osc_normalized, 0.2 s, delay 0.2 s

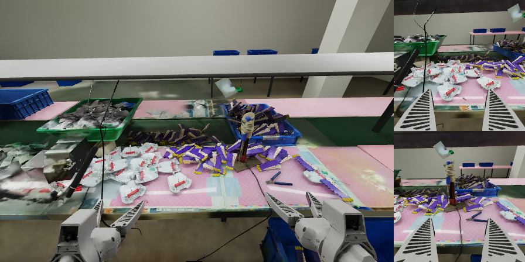R 346 -257 167, 93 0 -36, -1 -100 -2, 119. L 336 265 160, 92 1 -39, 0 -100 -3, 119. Base. Camera 41 25 618, 84 0 -55, -1 -100 -2

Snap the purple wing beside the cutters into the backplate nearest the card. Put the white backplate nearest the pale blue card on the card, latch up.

[0.000, 0.000, 0.000, 0.000, 0.000, 0.000, -0.98, 0.000, 0.000, 0.000, 0.000, 0.000, 0.000, -0.98, 0.047, -0.004, 0.000]
